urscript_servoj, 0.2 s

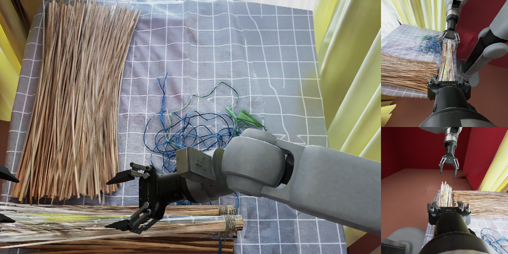R joints -8 65 -56 98 46 -26 -25, 356 213 150, -6 84 -55, 100 7 0, 78. L joints 108 0 -56 -91 -36 6 79, 350 374 180, -4 -58 -81, -98 -13 14, 76. Camera 98 59 995, 44 1 -90, 3 -100 0
servoj([-0.1452, 1.1399, -0.9754, 1.7026, 0.8020, -0.4513, -0.4437]) # right
rq_move(59) # right
servoj([1.8821, 0.0026, -0.9804, -1.5893, -0.6361, 0.1086, 1.3852]) # left
rq_move(65) # left

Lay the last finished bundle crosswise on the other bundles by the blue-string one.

servoj([-0.1309, 1.1417, -0.9724, 1.7049, 0.8122, -0.4574, -0.4451]) # right
rq_move(54) # right
rq_move(64) # left
